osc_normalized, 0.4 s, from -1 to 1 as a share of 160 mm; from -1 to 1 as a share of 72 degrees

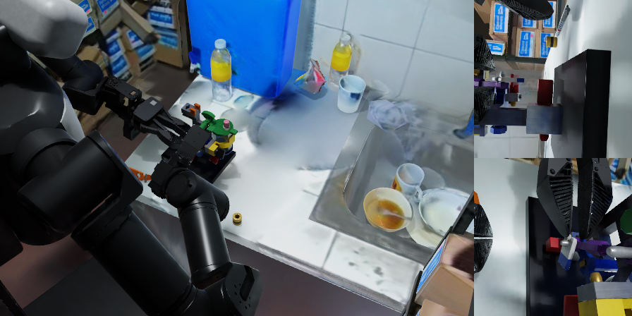R 321 -6 41, 38 50 -78, 32 -86 -40, 0. L 398 10 98, 22 -95 -22, 97 23 -2, 16. Camera -143 -708 1068, 46 46 -76, 71 -70 0

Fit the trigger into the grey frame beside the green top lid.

[0.000, 0.000, 0.000, 0.000, 0.000, 0.000, 1.00, -0.046, 0.185, 0.047, 0.003, 0.015, 0.017, 0.62]
